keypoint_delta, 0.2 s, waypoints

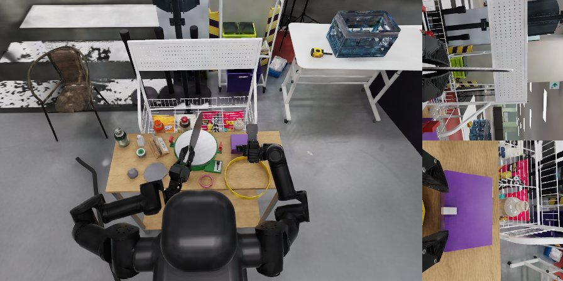R 197 1169 721, 0 79 61, 100 -1 0, 58. L -91 1050 642, 27 0 96, 96 6 -27, 6. Camera 1361, 1 84 55, 100 -1 0

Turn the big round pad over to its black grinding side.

R500500500505500500496500500 L499502500491491503505509499
